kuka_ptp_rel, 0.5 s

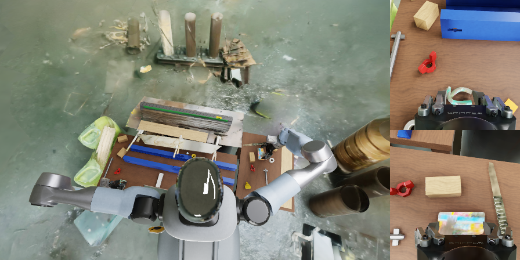R joints -138 -36 55 72 43 12 -41, 438 -425 438, 1 26 -97, 100 -3 0, 76. L joints 71 16 42 -106 -86 -27 0, 209 511 442, 52 -10 -85, -17 -98 1, 47. Camera -101 0 1794, 46 3 -88, 4 -100 -2

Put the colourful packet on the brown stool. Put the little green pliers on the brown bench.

R: PTP_REL {A1 -0.85, A2 -0.31, A3 0.18, A4 -0.49, A5 0.15, A6 0.30, A7 0.41}
R: GRIP(36.4)
L: PTP_REL {A1 0.11, A2 -0.75, A3 -0.22, A4 0.50, A5 0.27, A6 0.19, A7 -0.22}
L: GRIP(0.9)
